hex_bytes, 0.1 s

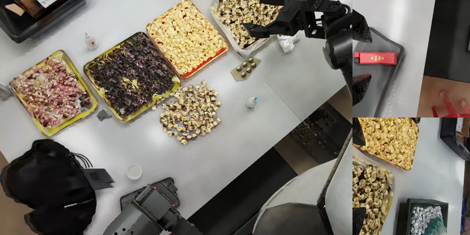R 220 835 500, -67 59 46, 58 2 82, 92. L -41 898 -46, 0 100 0, -69 0 -73, 50. Camera 961, 0 98 21, 100 0 0

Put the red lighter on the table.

8008008008008008000008107FC85F80080080075E
